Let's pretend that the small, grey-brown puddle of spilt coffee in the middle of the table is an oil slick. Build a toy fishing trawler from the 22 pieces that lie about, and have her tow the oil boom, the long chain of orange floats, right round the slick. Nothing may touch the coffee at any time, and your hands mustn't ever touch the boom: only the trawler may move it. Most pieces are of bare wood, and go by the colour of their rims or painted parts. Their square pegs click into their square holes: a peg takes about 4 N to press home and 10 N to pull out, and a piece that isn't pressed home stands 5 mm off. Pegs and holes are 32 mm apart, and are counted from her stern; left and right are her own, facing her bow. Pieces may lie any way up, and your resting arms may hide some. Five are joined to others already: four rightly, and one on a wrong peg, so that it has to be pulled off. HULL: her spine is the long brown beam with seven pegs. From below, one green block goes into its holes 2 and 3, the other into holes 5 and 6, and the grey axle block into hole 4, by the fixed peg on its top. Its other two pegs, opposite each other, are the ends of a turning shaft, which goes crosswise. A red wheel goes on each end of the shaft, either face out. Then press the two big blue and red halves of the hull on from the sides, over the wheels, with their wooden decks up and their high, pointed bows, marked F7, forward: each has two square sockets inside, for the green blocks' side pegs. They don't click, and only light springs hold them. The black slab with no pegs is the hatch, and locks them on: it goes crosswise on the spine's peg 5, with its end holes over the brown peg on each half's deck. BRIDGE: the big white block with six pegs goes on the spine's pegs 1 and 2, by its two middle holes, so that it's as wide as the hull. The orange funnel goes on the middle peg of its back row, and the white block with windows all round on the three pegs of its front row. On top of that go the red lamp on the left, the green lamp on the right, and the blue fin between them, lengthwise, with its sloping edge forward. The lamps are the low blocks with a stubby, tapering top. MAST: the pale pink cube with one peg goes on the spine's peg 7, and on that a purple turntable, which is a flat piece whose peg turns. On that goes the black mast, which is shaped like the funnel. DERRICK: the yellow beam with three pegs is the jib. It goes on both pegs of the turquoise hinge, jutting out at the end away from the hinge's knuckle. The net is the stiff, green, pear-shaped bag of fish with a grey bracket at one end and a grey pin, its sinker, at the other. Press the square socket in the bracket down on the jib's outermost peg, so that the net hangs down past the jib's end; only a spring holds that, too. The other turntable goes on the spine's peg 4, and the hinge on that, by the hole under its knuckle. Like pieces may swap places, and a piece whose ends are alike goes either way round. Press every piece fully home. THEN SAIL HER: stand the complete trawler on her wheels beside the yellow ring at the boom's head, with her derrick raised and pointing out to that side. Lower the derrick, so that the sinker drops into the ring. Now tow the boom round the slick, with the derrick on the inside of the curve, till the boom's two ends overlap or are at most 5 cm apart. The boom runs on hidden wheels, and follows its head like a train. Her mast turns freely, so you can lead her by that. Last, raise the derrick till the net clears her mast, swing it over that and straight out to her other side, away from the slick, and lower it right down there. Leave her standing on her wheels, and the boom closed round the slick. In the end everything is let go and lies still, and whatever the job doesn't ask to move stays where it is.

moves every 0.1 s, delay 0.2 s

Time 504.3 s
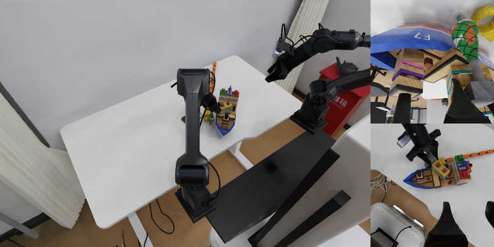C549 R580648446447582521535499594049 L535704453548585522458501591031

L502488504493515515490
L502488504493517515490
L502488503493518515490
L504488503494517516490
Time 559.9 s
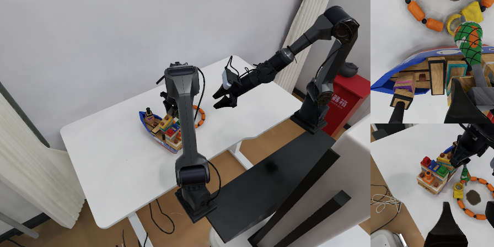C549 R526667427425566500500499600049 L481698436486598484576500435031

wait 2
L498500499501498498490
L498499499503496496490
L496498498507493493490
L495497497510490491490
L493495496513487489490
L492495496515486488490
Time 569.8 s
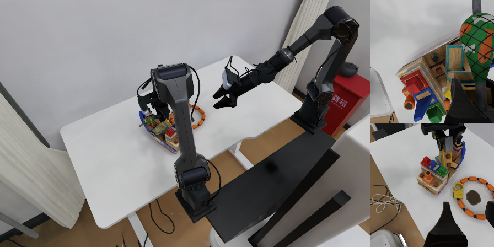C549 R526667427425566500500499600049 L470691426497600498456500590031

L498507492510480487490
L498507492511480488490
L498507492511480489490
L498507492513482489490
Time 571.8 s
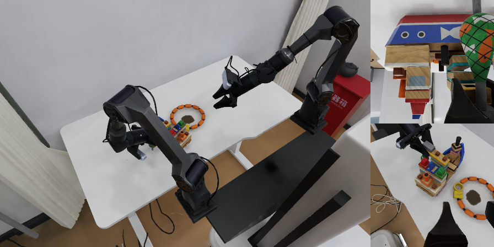C549 R526667427425566500500499600049 L465703415553555564422502563031

L496502504507499497490
L496500504504499499490
L496499505
L496498505
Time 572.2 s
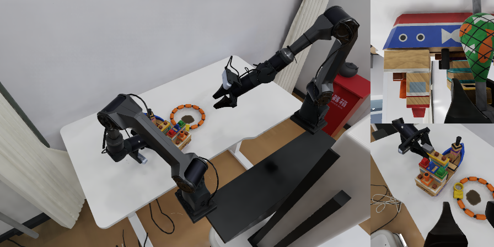C549 R526667427425566500500499600049 L464705415557544570422502562031

L497498505
L497498505
L497498505
L497498504
L497499504
L499499503
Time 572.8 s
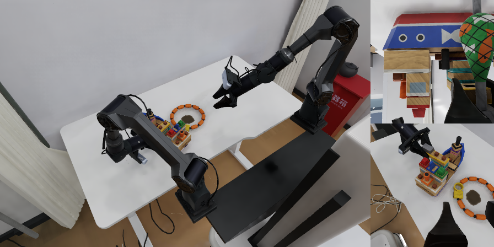C549 R526667427425566500500499600049 L464705415557543570422501562031

hold
hold
hold
L502499500
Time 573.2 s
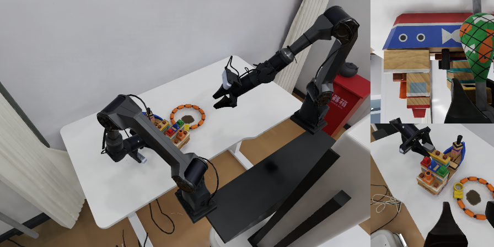C549 R526667427425566500500499600049 L463705416555543571421501561031

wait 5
L501499500500500500522
L501499499500500500522
L500500499500500500518
L496502497
L495503497
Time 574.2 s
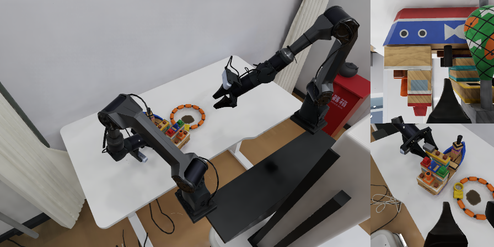C549 R526667427425566500500499600049 L465704416557542571422501563050

L495503497
L496503498
L496502498
L497502499
L498501499
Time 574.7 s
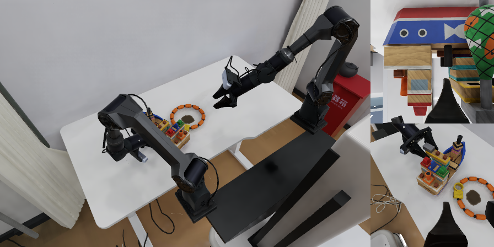C549 R526667427425566500500499600049 L465704416557541571422501563051

hold
hold
hold
hold
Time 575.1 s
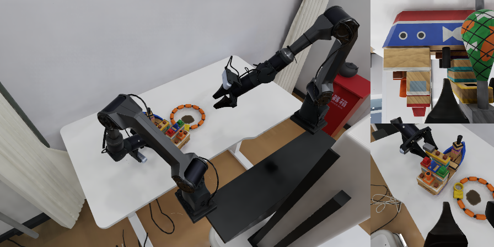C549 R526667427425566500500499600049 L464704416556543571421500562051

L495497494
L491493488
L487478482500501502500
L488464479501501503500
L498448484503502505500
L509438490504502507500
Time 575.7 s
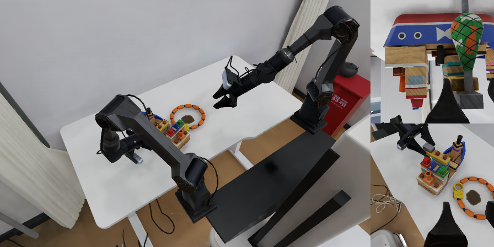C549 R526667427425566500500499600049 L459701413553545572421497561051

L519434493505503508500
L525434493506503509500
L524437494506503511500
L521439495507502512500
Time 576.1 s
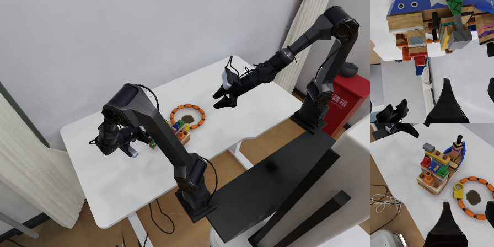C549 R526667427425566500500499600049 L460681409549547573422486561051

L500460502505502509500
L481481508503502504500
L469494513
L475513509498501495500
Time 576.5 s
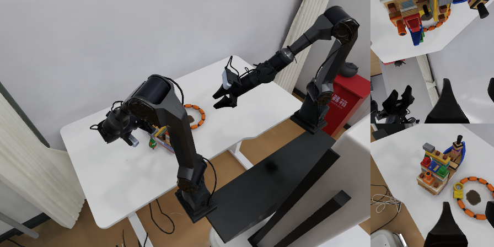C549 R526667427425566500500499600049 L463663409543549576426471560051

L486530504495501488500
L494539500494501485500
L501537498495501486500
L504531497496501487500
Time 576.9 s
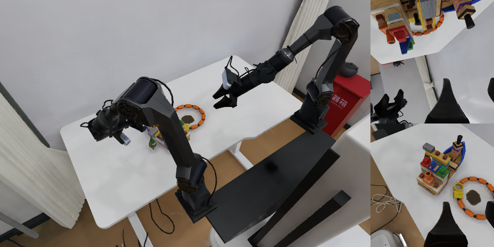C549 R526667427425566500500499600049 L455666412544549576425474561051

L506525497497501489500
L505520497497501491500
L505516498498501492500
L503512499499501494500
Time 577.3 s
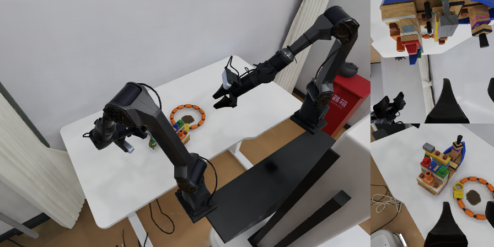C549 R526667427425566500500499600049 L456677411550547573422488561051

L503510499499501495500
L503509499499501495500
L504509499499501495500
L504510499499501495500
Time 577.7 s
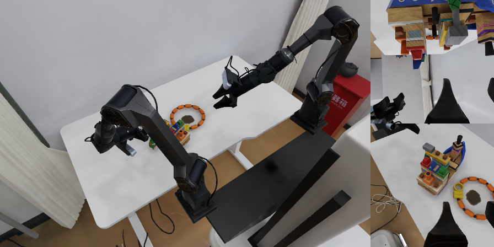C549 R526667427425566500500499600049 L457682410553545572421495561051

L504510499499501495500
L503507499499501496500
L502504499500501497500
L501502500
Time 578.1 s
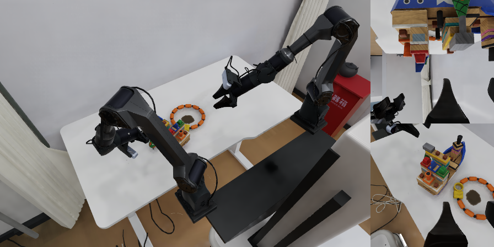C549 R526667427425566500500499600049 L458685409554544571421498561051

L501502500
L501502500
hold
hold
hold
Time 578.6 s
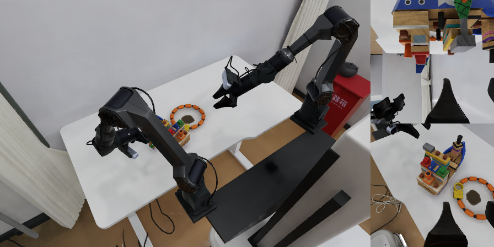C549 R526667427425566500500499600049 L458685409555544571421499561051

hold
hold
L501498500
L501498500
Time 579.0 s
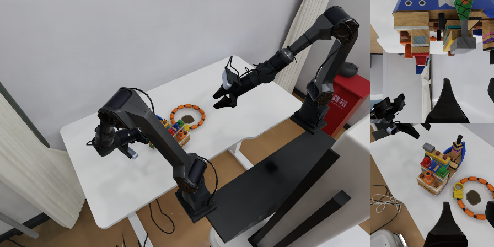C549 R526667427425566500500499600049 L458686409555544571421500562052

L501498500
L502498500
L502498500
L501498500
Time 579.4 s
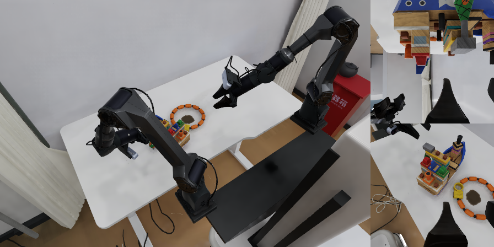C549 R526667427425566500500499600049 L458686409555544571421500562052

L501498500
L501498500
L501498501
L502498501
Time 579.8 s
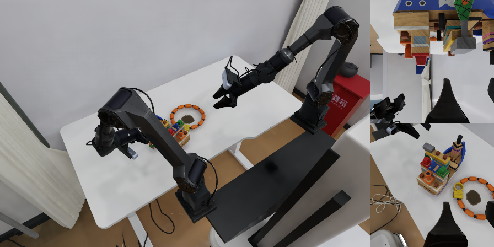C549 R526667427425566500500499600049 L458686409555544571421500562052

L502498500
L501498500
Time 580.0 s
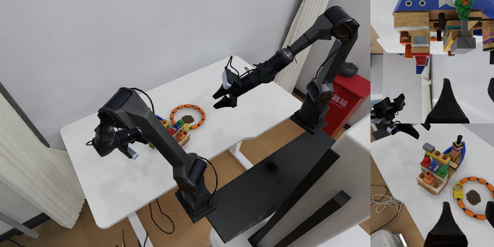C549 R526667427425566500500499600049 L458686409555544571421500562052

done
